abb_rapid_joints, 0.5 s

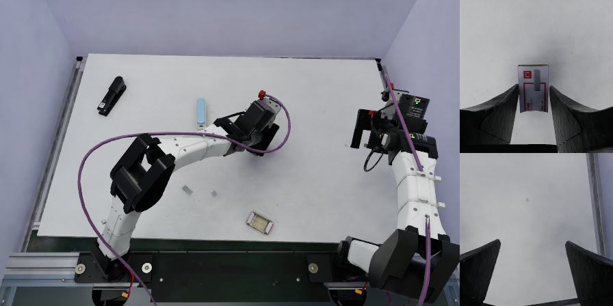R joints -16 68 58 -37 -4 -4, 301 -386 178, 67 -13 -73, -19 -98 0, 94. L joints -50 120 91 -18 -9 -12, 364 -85 68, 56 -39 -73, -56 -83 1, 43. Camera -175 12 948, 49 -1 -87, 0 -100 1
T_ROB_R: MoveAbsJ [-16.5,67.8,57.7,-37.2,-4.4,-3.6], vmax, fine, tool0;
T_ROB_R: g_MoveTo 94.4;
T_ROB_L: MoveAbsJ [-50.4,120.3,91.5,-18.4,-9.3,-12.5], vmax, fine, tool0;
T_ROB_L: g_MoveTo 43.1;

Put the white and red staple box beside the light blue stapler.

T_ROB_L: MoveAbsJ [-41.5,122.3,99.6,-23.3,-15.0,-20.6], vmax, fine, tool0;
T_ROB_L: g_MoveTo 36.5;
